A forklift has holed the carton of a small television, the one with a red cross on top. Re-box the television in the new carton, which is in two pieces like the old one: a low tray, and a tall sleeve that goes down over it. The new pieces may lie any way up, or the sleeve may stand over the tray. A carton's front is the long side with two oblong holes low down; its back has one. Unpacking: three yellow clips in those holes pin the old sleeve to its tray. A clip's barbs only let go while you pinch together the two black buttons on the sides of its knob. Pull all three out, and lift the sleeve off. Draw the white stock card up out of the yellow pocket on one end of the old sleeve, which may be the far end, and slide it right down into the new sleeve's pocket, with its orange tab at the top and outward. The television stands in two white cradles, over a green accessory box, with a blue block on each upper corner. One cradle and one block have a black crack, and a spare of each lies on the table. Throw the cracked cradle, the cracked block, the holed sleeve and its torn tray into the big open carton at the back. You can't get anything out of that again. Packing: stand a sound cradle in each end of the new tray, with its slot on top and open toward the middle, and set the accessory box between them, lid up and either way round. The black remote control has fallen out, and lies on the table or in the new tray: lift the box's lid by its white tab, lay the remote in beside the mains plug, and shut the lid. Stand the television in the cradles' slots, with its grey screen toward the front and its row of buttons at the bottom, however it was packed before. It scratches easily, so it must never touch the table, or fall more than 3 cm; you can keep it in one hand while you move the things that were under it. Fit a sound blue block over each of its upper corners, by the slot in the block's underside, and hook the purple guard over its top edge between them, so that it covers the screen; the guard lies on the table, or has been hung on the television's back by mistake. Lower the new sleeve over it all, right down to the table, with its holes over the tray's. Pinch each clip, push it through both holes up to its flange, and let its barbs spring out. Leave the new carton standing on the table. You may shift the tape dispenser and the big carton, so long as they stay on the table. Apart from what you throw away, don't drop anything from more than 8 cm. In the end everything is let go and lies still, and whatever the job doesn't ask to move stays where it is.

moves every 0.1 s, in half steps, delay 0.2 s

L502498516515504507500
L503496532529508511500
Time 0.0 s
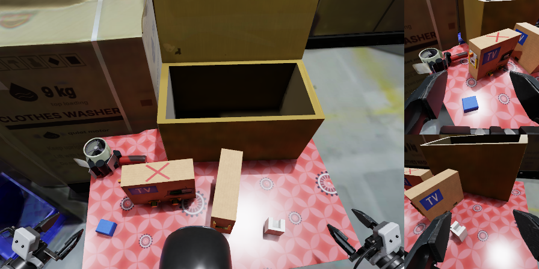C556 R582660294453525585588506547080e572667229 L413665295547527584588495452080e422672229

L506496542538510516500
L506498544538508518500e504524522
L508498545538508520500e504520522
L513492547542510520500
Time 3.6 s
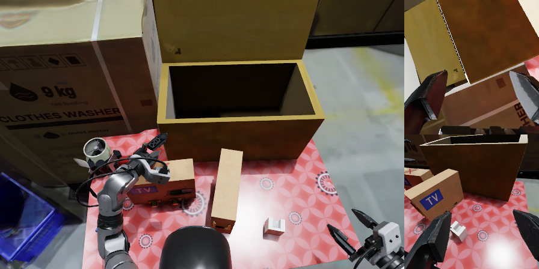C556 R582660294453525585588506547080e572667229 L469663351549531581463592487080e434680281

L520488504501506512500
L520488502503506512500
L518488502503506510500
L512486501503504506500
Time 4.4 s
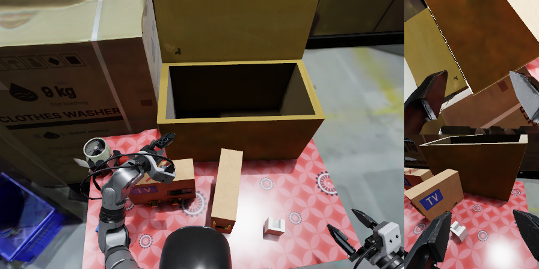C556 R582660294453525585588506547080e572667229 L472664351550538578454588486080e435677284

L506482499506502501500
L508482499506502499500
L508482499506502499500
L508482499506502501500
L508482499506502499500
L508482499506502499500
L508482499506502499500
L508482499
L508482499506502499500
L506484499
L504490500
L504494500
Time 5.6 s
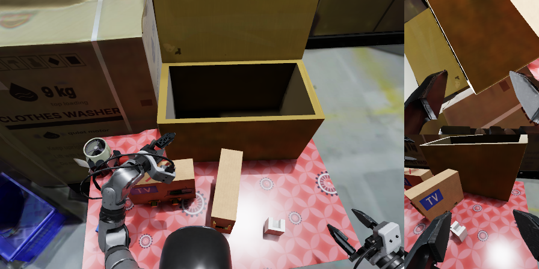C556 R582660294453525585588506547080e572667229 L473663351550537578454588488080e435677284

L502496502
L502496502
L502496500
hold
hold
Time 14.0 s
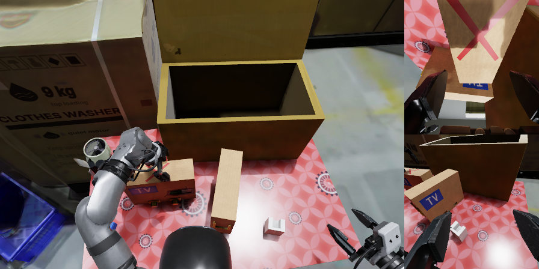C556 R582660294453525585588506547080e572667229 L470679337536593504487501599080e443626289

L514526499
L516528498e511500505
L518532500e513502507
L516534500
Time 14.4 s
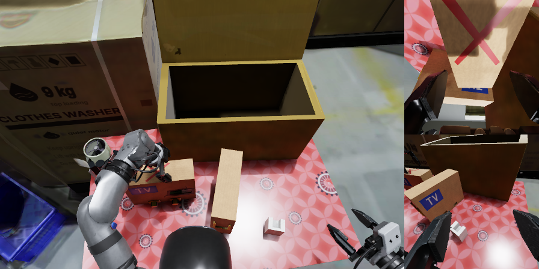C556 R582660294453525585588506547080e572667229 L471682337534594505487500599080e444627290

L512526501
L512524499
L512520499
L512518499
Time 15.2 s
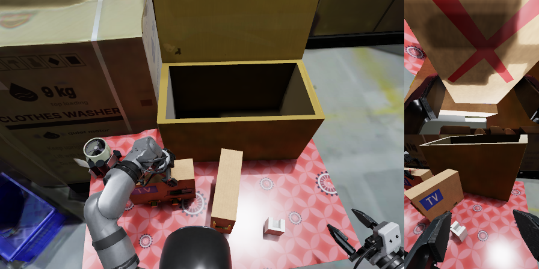C556 R582660294453525585588506547080e572667229 L474690337534594504487500599080e446629292

L510508501
L508508499500500496460
L506504499502500496460
L506502499502500496460
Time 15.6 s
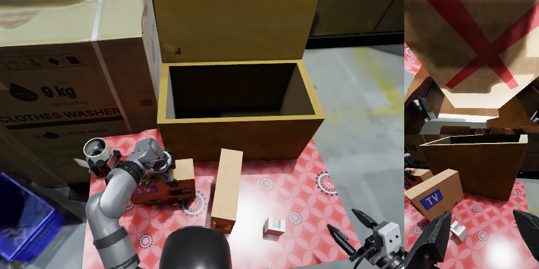C556 R582660294453525585588506547080e572667229 L475692337534594504488500599072e446630292

L506502499500500496460
L506502499500500498460
L504502500
L504502500
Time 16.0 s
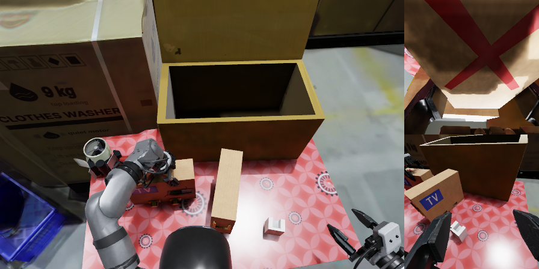C556 R582660294453525585588506547080e572667229 L475692337535594504487500599072e446629292

L506502499
L506502499
L506500499
L504502500
L504502500
L506500499
L506502499
L506502499
L504500500
L504502500
L506502499
L506502499
L504502500
L504502500
L506502499
L506502499
L504502500
L504500500
L506502499
L506502499
L506502499
L504502500
L504500500
L498500500500486498490
L492500499500470498490
L484500498500456498490
L478500496498452498490
L475502492496452498490
L475502492498452498490
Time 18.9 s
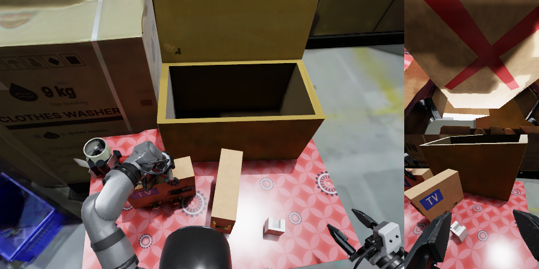C556 R582660294453525585588506547080e572667229 L473692337534593512472498596072e445628291

L473502493498452498490
L473502491496452498490e473506487
L473502489496454498490e473508487
L473500487496454498490
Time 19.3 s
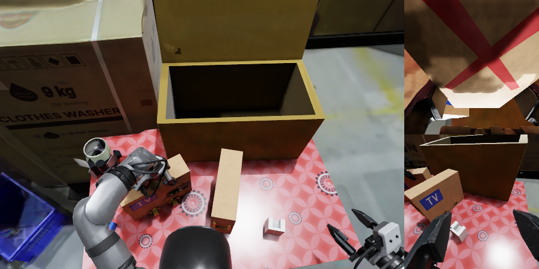C556 R582660294453525585588506547080e572667229 L468692337529593522446498584072e442626288

L475502486496458498490
L479502486496462498490
L483502488498470498490
L487502489498476498490
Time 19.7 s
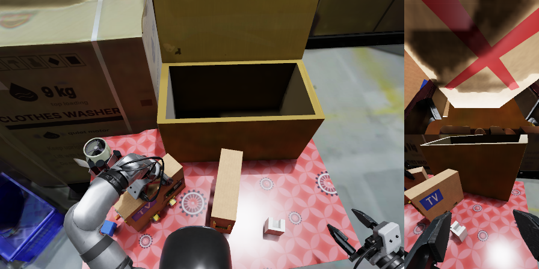C556 R582660294453525585588506547080e572667229 L463692336523593528425498566072e437627286

L489502489498480498490
L489504489496482498490
L489504487496482498490
L489504487496482498490
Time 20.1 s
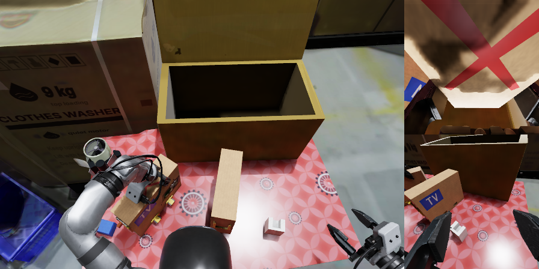C556 R582660294453525585588506547080e572667229 L460692335518593532416498554072e435627284

L495504488496488498490
L499504492496494498490
L501504492
L501504494
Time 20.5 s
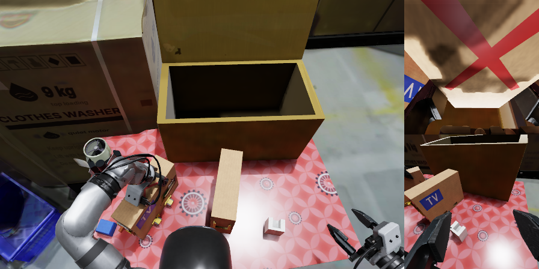C556 R582660294453525585588506547080e572667229 L458692334516593534412498547072e434627283

L501504494
L501504494
L501504494
L501504494
L501504494
L501504494
L501504494
L501504494
L501502494
L501502494
L501502494
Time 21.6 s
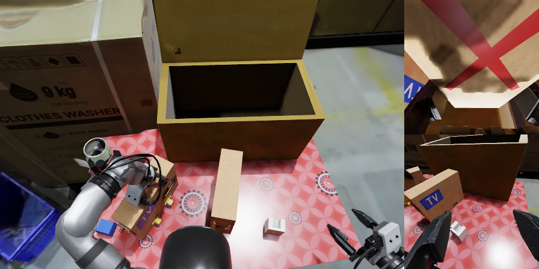C556 R582660294453525585588506547080e572667229 L458692334516593534411498546072e434627283

L502502496
L502502496
L502502496
L502502496
L502502496
L502502496
L502502496
L502502496
L502502496
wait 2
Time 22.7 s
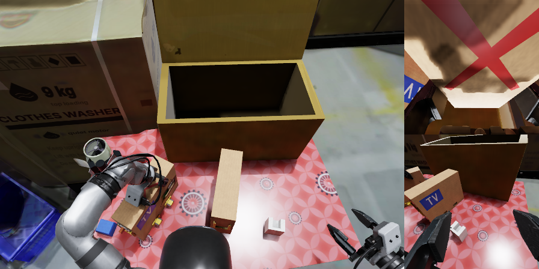C556 R582660294453525585588506547080e572667230 L458692334515593533411499546072e434627283

hold
R489508515507488489500
R481514530512478481500
R474522539515472472500
R472526539515470470500e508498519
R468526541515468468500e510492519
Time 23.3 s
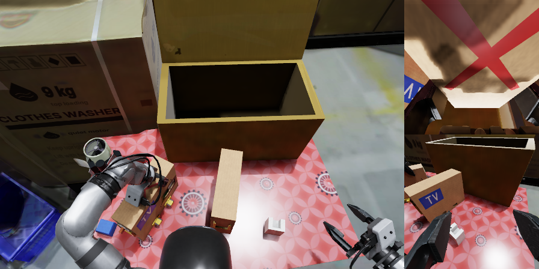C556 R579661297448523582584498554080e573668232 L458692334515593533411499546072e434627283

R466522542517468470500
R462516544519470470500
R462518544517472466500
R460520544513472465500e513484533
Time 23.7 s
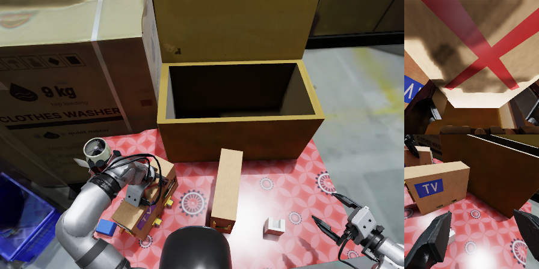C556 R574666304437526574570478568080e574668237 L458692334516593533411499546072e434627283

R458518546512472463500e515476531
R450514545513472465500
R444508546513474467500
R442508546508476461500
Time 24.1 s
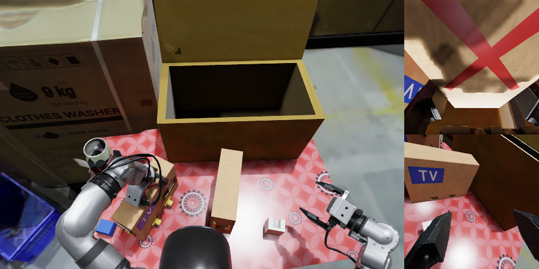C556 R567669311432534565551459575080e576667243 L458692333516593533411499546072e434627283

R438504544506476457500
R434500543504478457500e510454539
R432498541502480458500e508448541
R429496539500484458500
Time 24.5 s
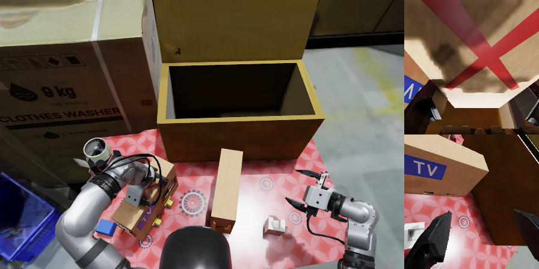C556 R556670319432547557528445579080e578663251 L458692333516593533411499546072e434627283

R429494537498486458500
R458502522497494472500
R460504520495496472500
R452500523497494466500
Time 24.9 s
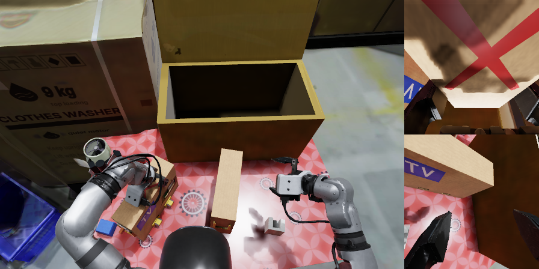C556 R542668326440564549502440580080e578653261 L458692333516593533411499546072e434627283

R438490528500492456500
R444506524494494454500
R450514519496496454500
R456510518499498452500
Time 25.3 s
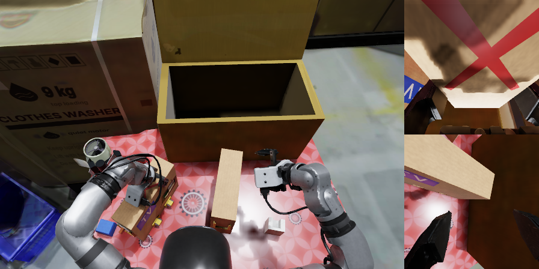C556 R532666330450573546486441579080e575648270 L458692333516593533411499546072e434627283

R461508514503496451500
R463502514507496453500
R471504511510494455500
R471502511512492455500e457456534
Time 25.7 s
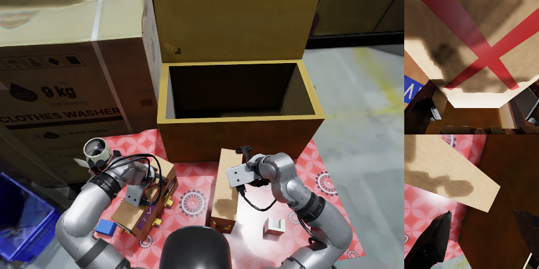C556 R523668331469585542465449578080e568645283 L458692333516593533411499546072e434627283

R475504507512490457500e460454526
R478508504512490457500
R482516500510486457500
R484508502512484459500
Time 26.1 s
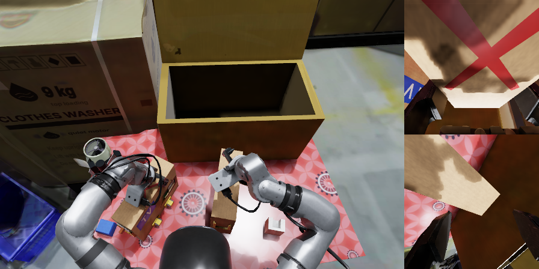C556 R517670331490589545446457573080e560639289 L458692333516593533411499546072e434627283

R488502499512482461500e467464511
R488500497510478461500e467460507
R491502491502474464500
R493508487493472465500
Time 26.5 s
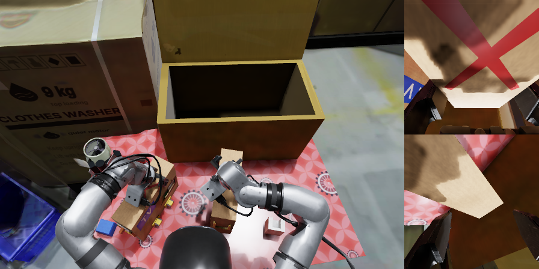C556 R515673330507587548430470564080e554636292 L458692333516593533411499546072e434627283

R492498485489470471500
R490492485486468475500e487466491
R494488484482466482500e495462486
R496488484479466486500
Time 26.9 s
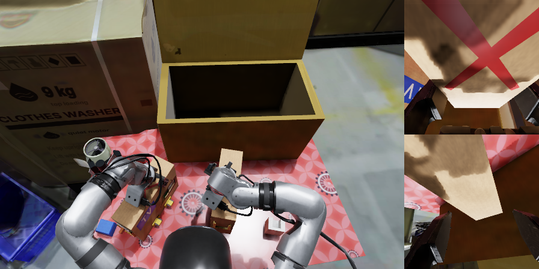C556 R515675327516588545415489552080e551632293 L458692333516593533411499546072e434627283

R498492484475468494500
R497490486476468498500
R495486492484476502500
R496492496486480505500e501478486
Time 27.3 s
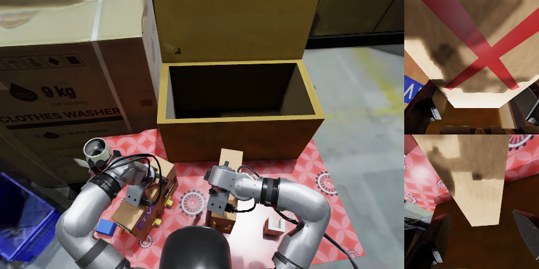C556 R516675323515593534406503534080e552628291 L458692333516593533411499546072e434627283

R498494498487482509500e503476486
R504500496485482510500
R502502498489488507500
R498494502496494504500
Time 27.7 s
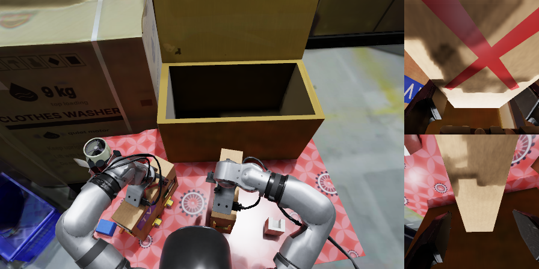C556 R516675321509597525402503521080e553627289 L458692333516593533411499546072e434627283

R496490504
R497490506
R497490506
R497490506
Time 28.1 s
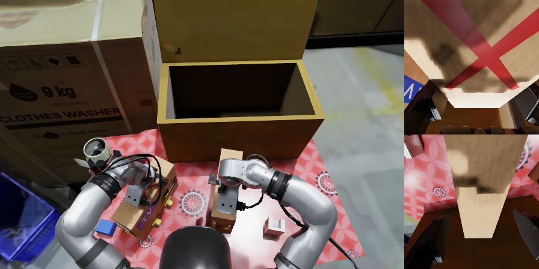C556 R516676320506598520401502517080e553627289 L458692333516593533411499546072e434627283

R497488506
R497488506
R497490506
R497490506
R497488506
R497488506
R497488506
R497490506
R497488506
R497488508
R497490506
R497490506
R497490506
R497488506
R497488508
R497490506
R497490506
R496490504
R496490504
R496490504
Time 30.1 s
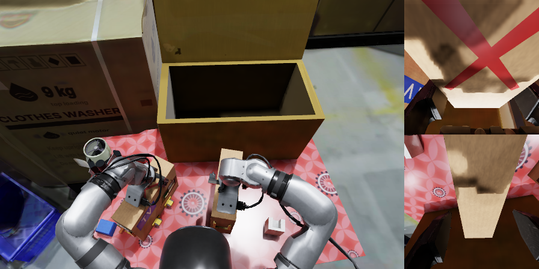C556 R517676320506598520402502517080e554627289 L458692333516593532411499546072e434627283

R496490504
R496490504
R496490504
R496490504
R496490504
R496492504
R499498506
R501502508504502500500
R501510508
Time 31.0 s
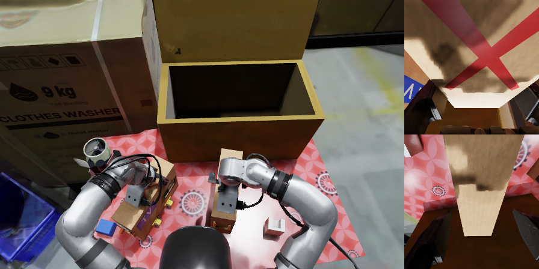C556 R516675321505598521402502517080e553627289 L458692333516593532411499546072e434627283

R503518508
R503526510e494496503
R503530512e492498503
R503536512
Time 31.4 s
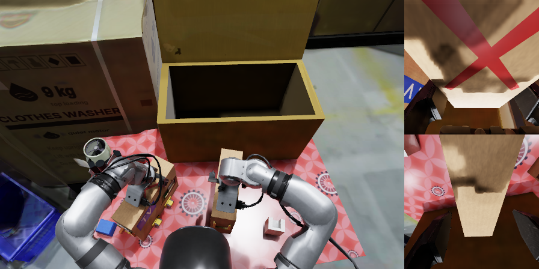C556 R516677322505597522402501518080e553627289 L458692333516593532411499546072e434627283

R503536514
R503528512
R503522510
R503520510
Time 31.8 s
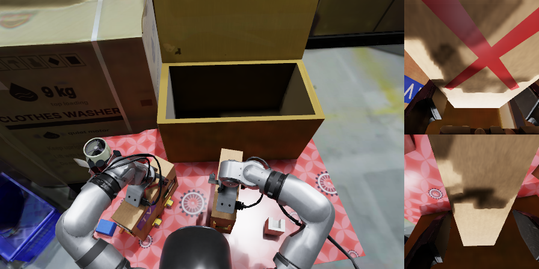C556 R517683323505597522402501518080e553628290 L458692333516593532411499546072e434627283

R503520508
R501518508
R501516508
R501516508
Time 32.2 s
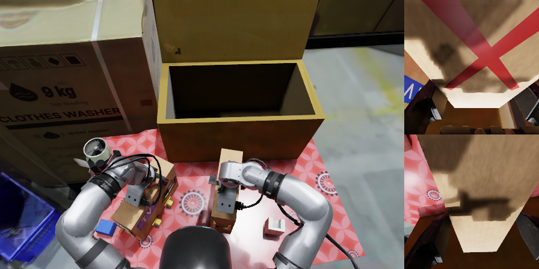C556 R517686324505597522402501518080e552629291 L458692333516593532411499546072e434627283

R503514508
R501510506502500498460
R500506504502500498460
R500504504502500498460
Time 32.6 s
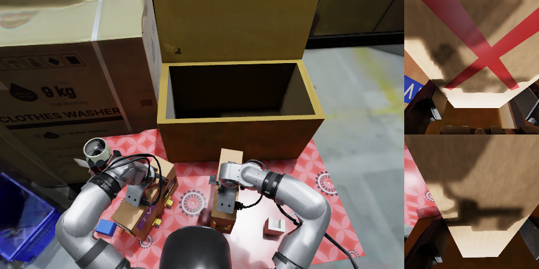C556 R517688325505597522402501519076e552630292 L458692333516593532411499546072e434627283

R500504504502500500460
R500504504502500500460
R500504504
R500504504
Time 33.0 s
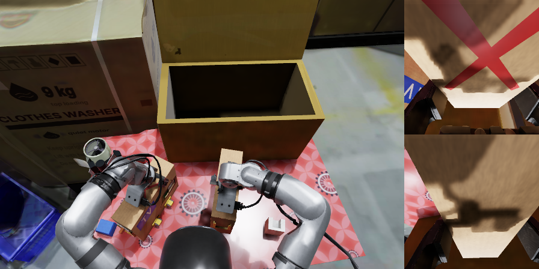C556 R517689325505597522402501519072e552630292 L458692333516593532411499546072e434627283

R500504504
R500504504
R500504502
hold
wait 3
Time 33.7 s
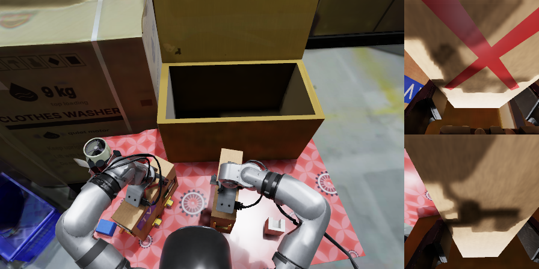C556 R517689325505597523402501519072e552630292 L458692333516593532411499546072e434627283

R498500500500484500490
R494498501500468500490
R492498499500456498490
R494498499500452498490
R492498499500452500490
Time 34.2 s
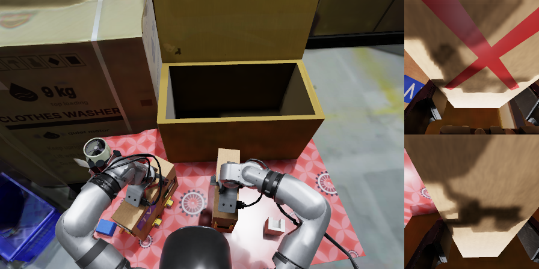C556 R517688325503597523400501508072e552630292 L458692333516593532411499546072e434627283

R492498499500452500490
R492498499502452498490
R492498497502452498490
R492498497502452498490e497516508
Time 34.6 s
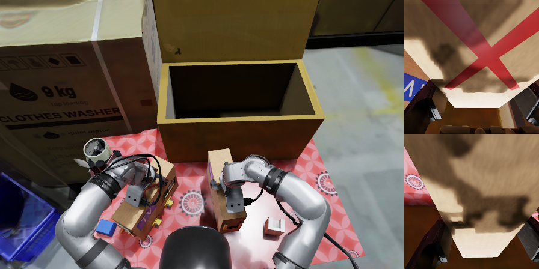C556 R515688325495597523402500480072e552631292 L458692333516593532411499546072e434627283

R494500499500454498490e495518511
R492498501502452498490
R492498499502452498490
R492498499502452498490
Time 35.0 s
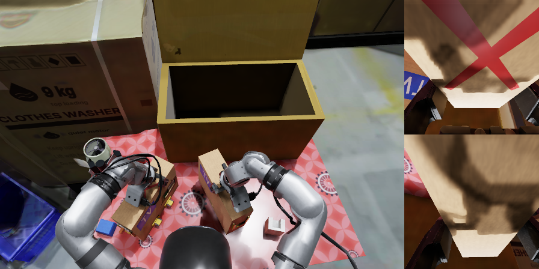C556 R514688326489597521411499454072e551633293 L458692333516593532411499546072e434627283

R496500500502454498490
R496498500502454496490
R496498500502454496490
R498498502504456496490
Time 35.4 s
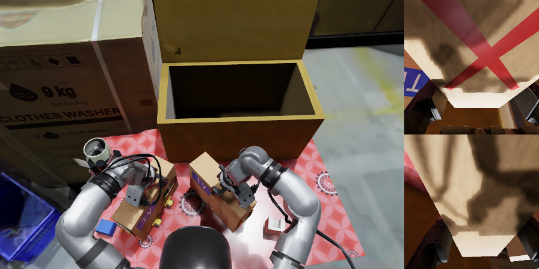C556 R512688326482597516428498431072e550636295 L458692333516593532411499546072e434627283

R496498500502454498490
R496500502504462496490e497478494
R498500504506468495490e495470492
R500502504504482498490
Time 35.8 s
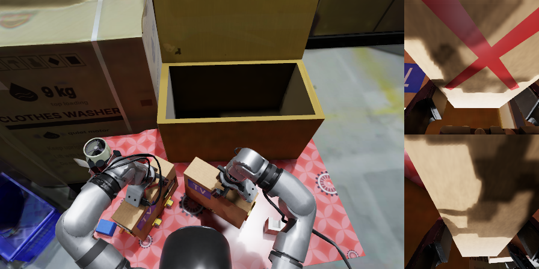C556 R511688326478597510448497415072e549637296 L458692333516593532411499546072e434627283

R504502504502492498490
R502486504
R502474504
R502458504
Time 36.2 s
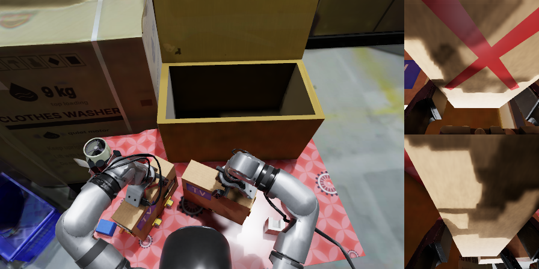C556 R510688326478597508458498409072e548634295 L458692333516593532411499546072e434627283

R505448506
R507444505e488448481
R507444507e486446477
R506468503
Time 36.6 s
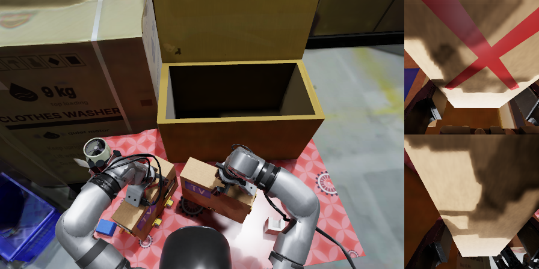C556 R510681326478597508459498409072e547629294 L458692333516593532411499546072e434627283

R506492499
hold
R502498502
R502496504
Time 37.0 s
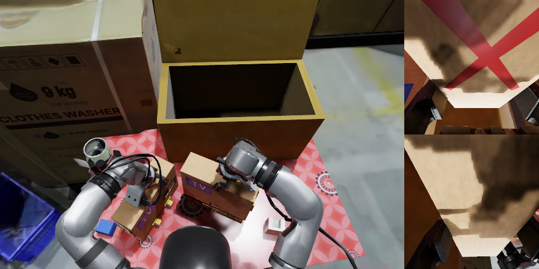C556 R510676326478597509458499409072e545624291 L458692333516593532411499546072e434627283

R500496504
R502496504
R500496504
R500496504
R502496504
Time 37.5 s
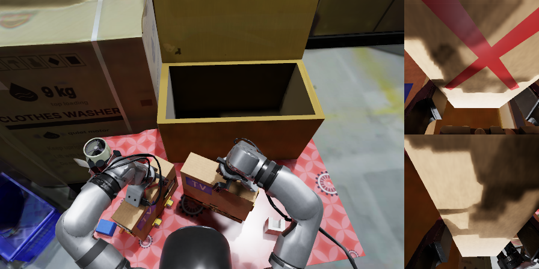C556 R510676326478597508458498409072e546624291 L458692333516593532411499546072e434627283

R502496504
R500496502
R500496504
R502496504
R502496504
R500496504
R500496504
R500496504
R500496504
R500496502
R500496504
R500496502
R502496502
R500496502
R500496502
R531496511506506497490
R560496518510510495490
R581498524513510491490
R560502520509506491490
R562504516507506489490e518486478
R570504515507510489490e520484474
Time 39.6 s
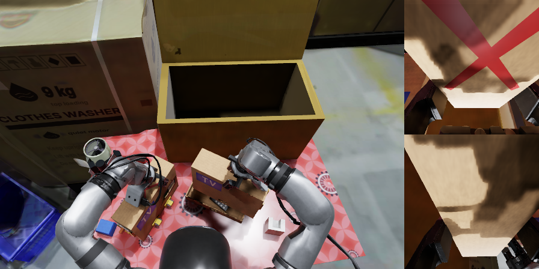C556 R520675328480597514453503412072e551623288 L458692333516593532411499546072e434627283

R586504514509514489490
R561508506503510494490
R563506506503512492490
R571504505503518492490
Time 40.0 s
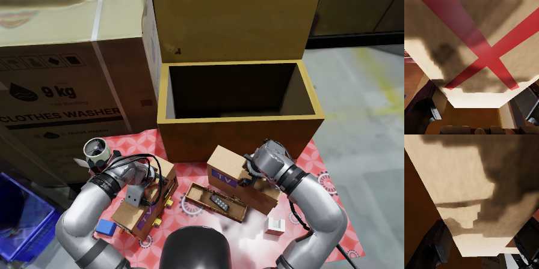C556 R531676330485597518448508415072e555622284 L458692333516593532411499546072e434627283

R585504502503524490490e518492476
R586504498501530492490e514490477
R586506496498536496490
R566508496498530498490
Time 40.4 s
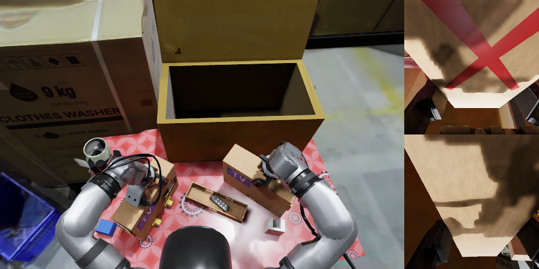C556 R544676330491598520439511422072e559622281 L458692333516593532411499546072e434627283

R562504498498534500490
R568504495498540500490
R576502495498546502490
R574502493498548504490e503498494
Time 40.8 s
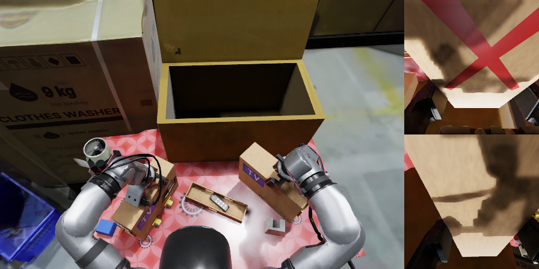C556 R555677329494598521425509435072e561622278 L458692333516593532411499546072e434627283

R570502493499548506490e502498496
R568504493501548506490
R564508494501546506490
R565512490499548506490
